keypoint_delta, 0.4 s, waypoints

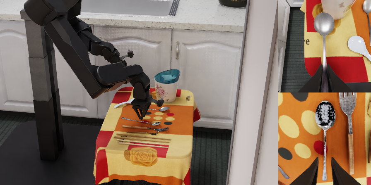R 13 1012 1738, 1 100 0, -39 1 -92, 23. L -65 953 2056, 57 81 -10, -17 0 -98, 9. Base. Camera 1052, 0 46 89, 100 0 0

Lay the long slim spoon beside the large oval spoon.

R499524498499501504494501496 L500500499502500509499500492
